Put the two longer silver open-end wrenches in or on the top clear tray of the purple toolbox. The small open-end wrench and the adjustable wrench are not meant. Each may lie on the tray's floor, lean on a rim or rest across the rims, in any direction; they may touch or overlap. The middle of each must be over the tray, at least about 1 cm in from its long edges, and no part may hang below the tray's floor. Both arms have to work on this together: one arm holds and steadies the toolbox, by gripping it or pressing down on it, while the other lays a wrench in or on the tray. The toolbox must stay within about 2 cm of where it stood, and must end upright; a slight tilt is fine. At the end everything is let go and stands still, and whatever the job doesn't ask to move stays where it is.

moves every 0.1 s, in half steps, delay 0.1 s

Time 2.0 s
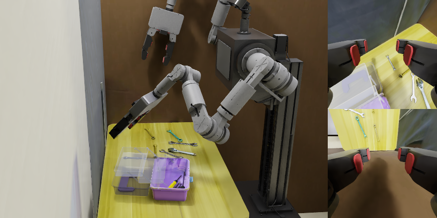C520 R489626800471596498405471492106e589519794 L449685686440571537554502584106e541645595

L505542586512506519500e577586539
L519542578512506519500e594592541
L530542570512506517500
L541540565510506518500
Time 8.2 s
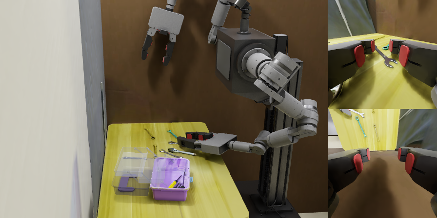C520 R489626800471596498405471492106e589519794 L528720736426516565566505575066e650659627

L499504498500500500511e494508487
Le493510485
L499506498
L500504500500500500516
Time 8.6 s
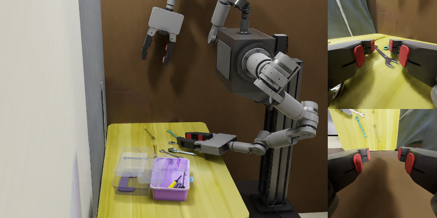C520 R489626800471596498405471492106e589519794 L528720736425515564566504575071e649660626

L499504498
L500506500
L500504500500500500513
L500504500500500500512
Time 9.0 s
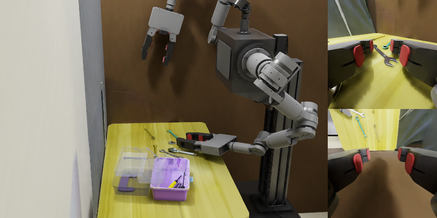C520 R489626800471596498405471492106e589519794 L528722736426516565566505575076e649661625

L500504500
L500506500500498500505e492510488
L500506500500498500517e490510486
L499508496
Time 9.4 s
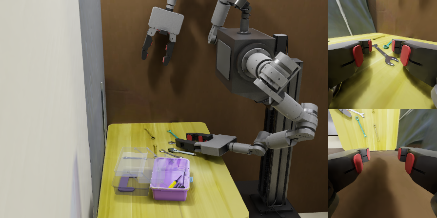C520 R489626800471596498405471492106e589519794 L528723736425516564566505575080e648662625

L498506499
L500506500500500500512
L500506500500500500511
L500506500
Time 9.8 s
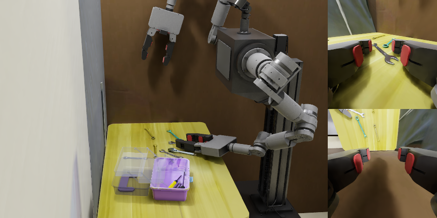C520 R489626800471596498405471492106e589519794 L528723736425516565566504575076e647663624

L500506500498500501505
L500506500498500501515
L499508498e490510486
L499506498e487512485
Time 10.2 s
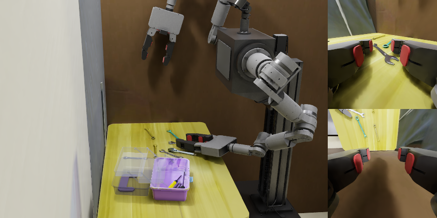C520 R489626800471596498405471492106e589519794 L528723736425515564566506575067e646663624

L499508496501500498513
L500506500
L500508500
L498508499500500500511
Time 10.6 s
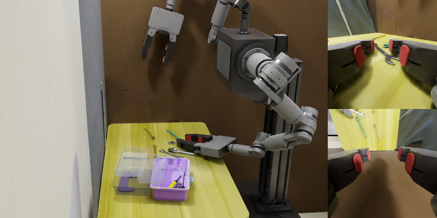C520 R489626800471596498405471492106e589519794 L528723736425515565566505575068e645665622

L500508500
L499508498500498500506
L499506498
L502506499e493506490
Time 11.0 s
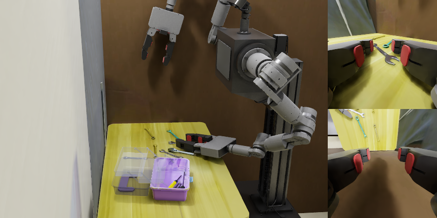C520 R489626800471596498405471492106e589519794 L527724737425514565566505575075e644665622

L500500500
L500500500
L502502499
hold
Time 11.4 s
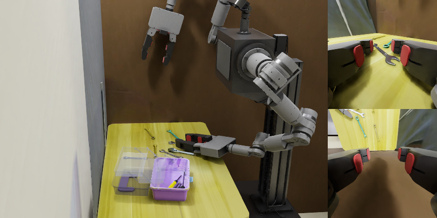C520 R489626800471596498405471492106e589519794 L527724737425514564565505575075e643666621

hold
L502502499
L500500500
L500500500501500502493
L500502500501500502494
L499502498500500500468
L502504499500500500475
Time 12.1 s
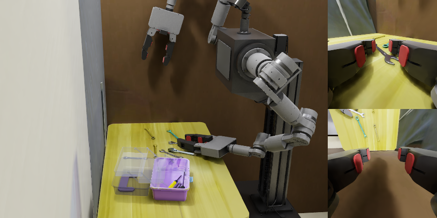C520 R489626800471596498405471492106e589519794 L527723737425514564565505576040e643666621

L500504500500500500488
L500504500500500500473
hold
L500504500e489508491
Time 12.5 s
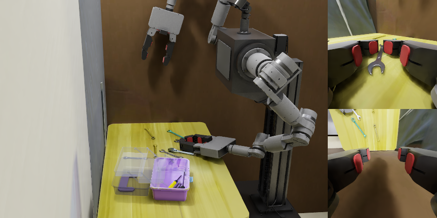C520 R489626800471596498405471492106e589519794 L527724737425514564565506575002e642666621

Le488508489
hold
hold
hold
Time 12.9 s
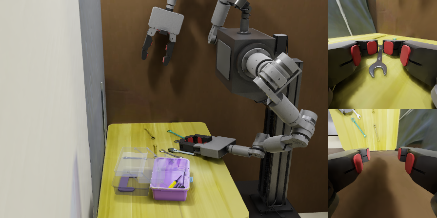C520 R489626800471596498405471492106e589519794 L527724737425514564565506576002e641667620

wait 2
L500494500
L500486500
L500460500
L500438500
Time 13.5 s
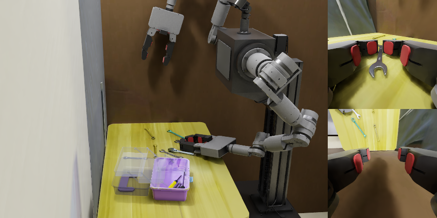C520 R489626800471596498405471492106e589519794 L527723736425515564566505575002e643666619

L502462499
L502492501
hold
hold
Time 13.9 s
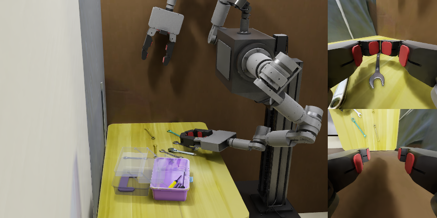C520 R489626800471596498405471492106e589519794 L527716736425514564565505576001e648663620

hold
L503500495501498502514
L508502491501496502510
L510502486501492502528
L514502483501490504527
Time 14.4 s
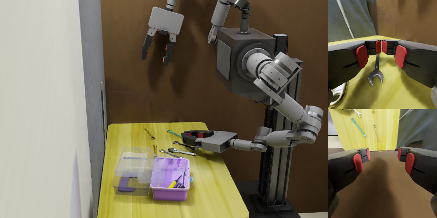C520 R489626800471596498405471492106e589519794 L529717736424514563564505577017e648663620

L515504481501490504523
L514506479501490502526
L510514484501492502511
L505522490501494502515
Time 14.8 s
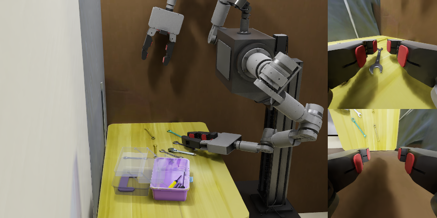C520 R489626800471596498405471492106e589519794 L532718732419512558559506581049e649662621

L503520495501498502508
L499514498500500500507
L498506499
L500502500500500500509e492506494
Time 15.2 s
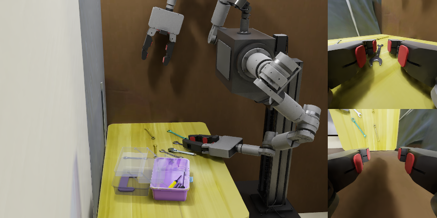C520 R489626800471596498405471492106e589519794 L533722731418512556557506582047e647663622

L500500500501500502516e492506494
hold
hold
L500500500500500500514
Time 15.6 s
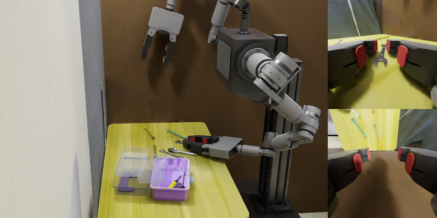C520 R489626800471596498405471492106e589519794 L533722730418512556557506582051e646664622

L500500500500500500508
hold
L500500500500500500507
L500500500500500500517
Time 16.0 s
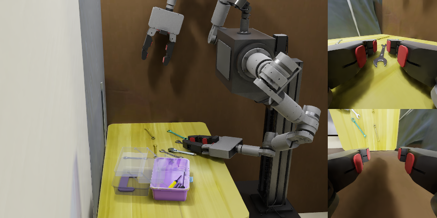C520 R489626800471596498405471492106e589519794 L533722730418512556557506582055e646664622

hold
hold
L500500500500500500515
L500500500500500500509
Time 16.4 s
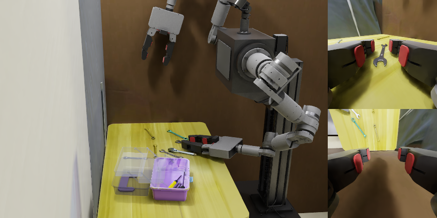C520 R489626800471596498405471492106e589519794 L533722730418512556557506582063e646664622

hold
L500500500500500500508
L500500500500500500517
hold
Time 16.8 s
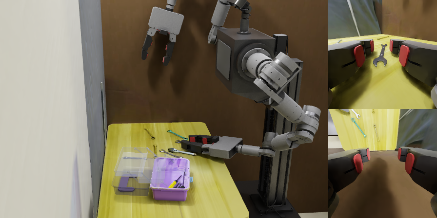C520 R489626800471596498405471492106e589519794 L533722730418512556557506582064e646664622

hold
L500500500500500500515
L500500500500500500508
hold
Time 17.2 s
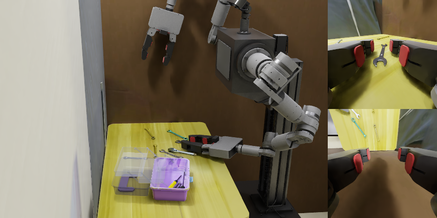C520 R489626800471596498405471492106e589519794 L533722730418512556557506582058e646664622

L500500500500500500508
L500500500500500500516
hold
hold
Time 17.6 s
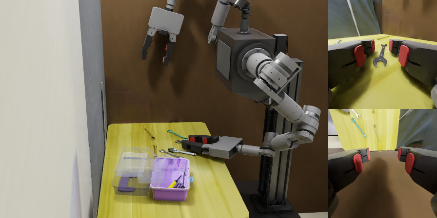C520 R489626800471596498405471492106e589519794 L533723730418512556557506582051e646664622

L500502500500500500514
L500504500499500498508
L500504500
L500504500502498499509
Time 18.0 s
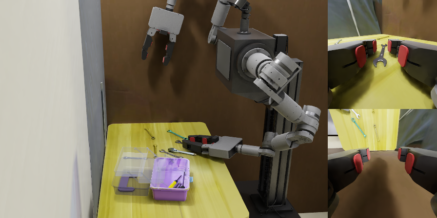C520 R489626800471596498405471492106e589519794 L532722730418512556557506582048e646664622

L500506500502498499515
hold
L500504500
L500506500500500500518
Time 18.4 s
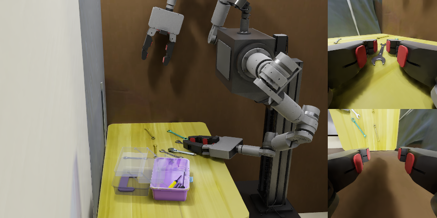C520 R489626800471596498405471492106e589519794 L533724731418512556557505582053e646664623

L500506500
L500506500
L500504500500500500515
L500506500
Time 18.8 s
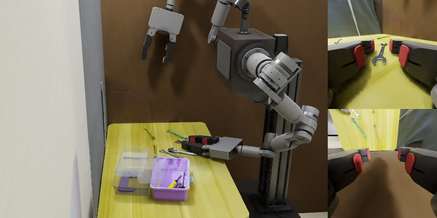C520 R489626800471596498405471492106e589519794 L533724731418511555556505583060e645664623

L499506498
L500508500499500498506e491508492
L500508500e491508492
L499508498500500500507
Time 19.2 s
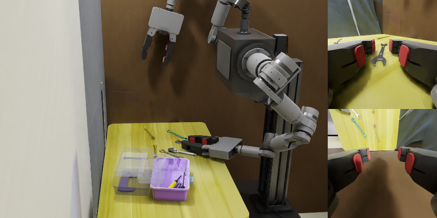C520 R489626800471596498405471492106e589519794 L532724731417511555556505583057e644665622

L501508498
L500508500
L500510500
L500500500
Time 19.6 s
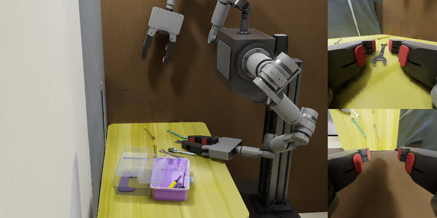C520 R489626800471596498405471492106e589519794 L532724731417510555556505583057e643666622

L500500500
L502506499
L502502499
L502504499
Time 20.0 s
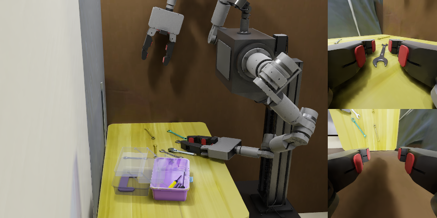C520 R489626800471596498405471492106e589519794 L531724731417510555556505583058e642666622

L502504499
L502504499500500500506
hold
hold
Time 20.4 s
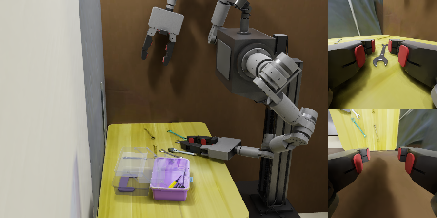C520 R489626800471596498405471492106e589519794 L531724731417510555556505583058e642666622

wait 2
L500500500
L500498500
hold
L502502499500500500505
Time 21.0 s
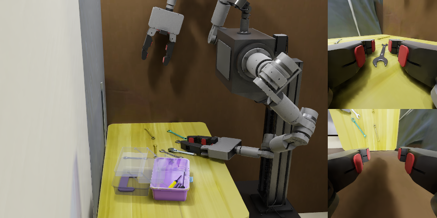C520 R489626800471596498405471492106e589519794 L531724731417510555556505583058e642666622

L502504499500500500480
L500504500500500500475
L500506500500500500467
L500508500500500500474
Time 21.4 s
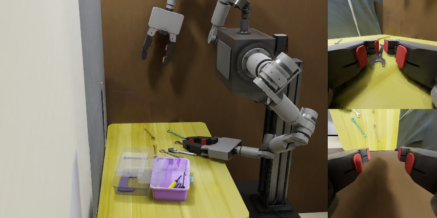C520 R489626800471596498405471492106e589519794 L531724731417510555556506583021e642666622

L500506500
L500500500500500500504
L500500500500500500505
L501506498499500498505
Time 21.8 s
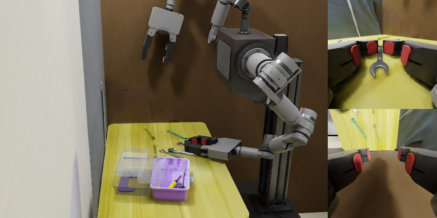C520 R489626800471596498405471492106e589519794 L531724731417510555556507583002e641667623

L500502500502500499505
hold
hold
hold
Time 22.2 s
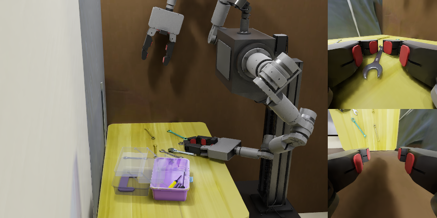C520 R489626800471596498405471492106e589519794 L531724731417509555556506583002e641667623

L501500498500500500496
hold
L500504500
L500504500
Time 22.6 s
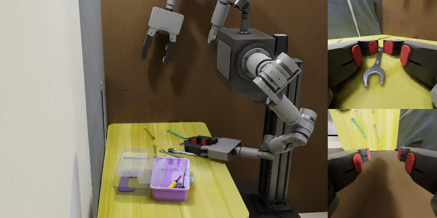C520 R489626800471596498405471492106e589519794 L531724731417509556556506583002e641667622

L500504500
L502506499
L502504499
L500504500
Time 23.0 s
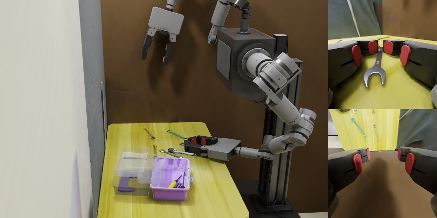C520 R489626800471596498405471492106e589519794 L531724731417509556556507583002e640667623

L500504500
L500504500
L502504499
L501504498
L499504498
hold
L502504499
L502504499
L500496500
L500488500
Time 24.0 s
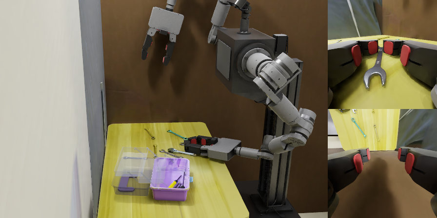C520 R489626800471596498405471492106e589519794 L531724731417509556556506582002e641667622

L501464498
L502440499
L504462499
L502490501
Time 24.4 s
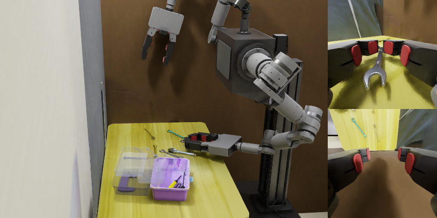C520 R489626800471596498405471492106e589519794 L531718730417510555556506583002e647663621

hold
hold
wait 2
L492494494500504500498
L484488490498508501498
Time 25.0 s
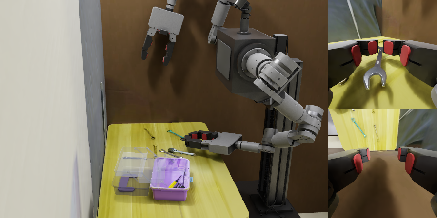C520 R489626800471596498405471492106e589519794 L532717731418511556557506582002e648663620

Re504494534 L478482488499514498498
Re503494545 L471476486499518498498
L468474483500520500498
L467472481500522500498
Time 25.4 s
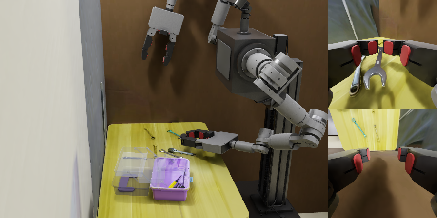C520 R489626800471596498405471492106e589519798 L527712728424511565565506575002e647665609

L466470479500522500498
Re501496546 L466468479501522502498
R499510477498494501500e502496549 L466468477501520502498
R499518454497486503500 L464466471500520500498e418510414
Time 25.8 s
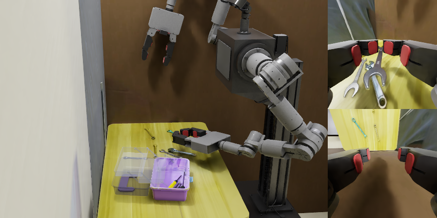C520 R489626799471596497405471492106e589518802 L519706722435511575576506565002e635669592

R500528425495478504490 L465464469500520500498
R500536404493472504490 L462464465499520502498
R502542389494468506496e490496528 L461462460500518500498
R501544380494466506500e481496527 L459460454500516500498
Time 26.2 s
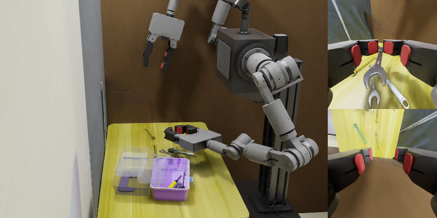C520 R489633783470595489408468476094e589518804 L511698716447510584585506553002e614668572

R505544379491464505496 L458462450498516501498
R509546378491464505495 L456462444498514501498
R511546378493466504509 L452462437498512501498
R515548378493466504490 L451464433498512499498
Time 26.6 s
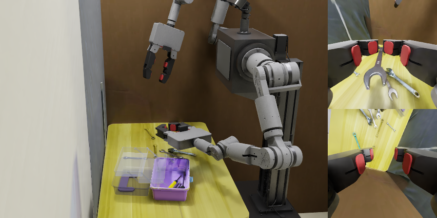C520 R490643757471593476418463455081e582517806 L503690705457511590590505542002e589654553

R518548380494464506495 L449468428496510499498e449422457
R522548378494464506500 L453472427494510502498
R526550379493466504500 L452478425492510500498
R531552382493466504489 L449482421491510498498
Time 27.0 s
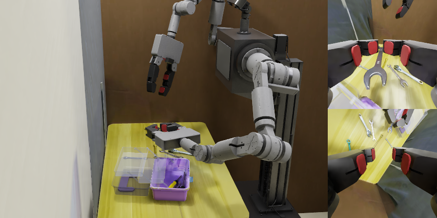C520 R493655732475590465434458438064e570519802 L492684690464515592593504535002e575637543

R534554383493464504493 L448488420491510498498
R537554382491464505510 L450492419489508499498
R542554385491466505491 L450498417487508498498
R545554386493466504491 L447502416487510498498
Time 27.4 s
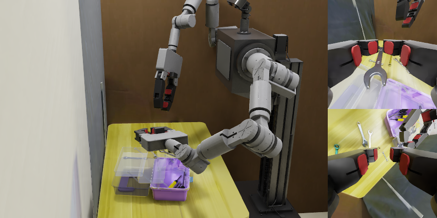C520 R499668709483588456453453425038e556524793 L481683672471523593596505529002e568626541

R549556387493466504508 L450508417487510498498
R552556390491466505495 L454508424489510497498
R557556391491466505487 L459512433489508497498
R557556391490466503500 L466510441489506497498e458502534
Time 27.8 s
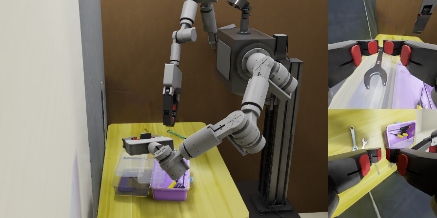C520 R508682687491586449474449418020e543534780 L470686654477532592597505523002e558620545

R559556390489466503506 L474508456491504498498e469508528
R562556394489468503500 L482506470494504500498
R560552396491468505496 L492502486
R563558391489468505500e407640497
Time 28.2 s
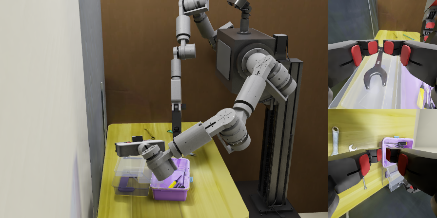C520 R517696668501583444494444417013e529552773 L465687645480538590598505520002e552621550

R561554390487470506500e416652498 Le506518505
R554548396487472504500e434652497 Le506524505
R532520432490484501495
R524504455493492498493
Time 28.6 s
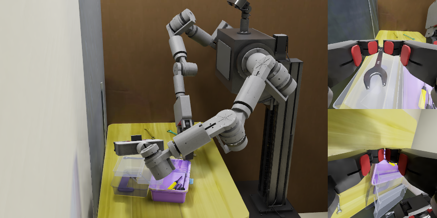C520 R528709651510580441513440421005e516577771 L464686645480538590598506519002e552622551

R511496474
R506486484
R500482487
R498480488
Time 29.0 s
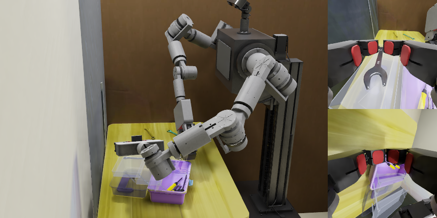C520 R530712648512580441515440422000e514584771 L464687645480538590598506519002e552622551

R498480486
R496480487
R496486493
R499492496
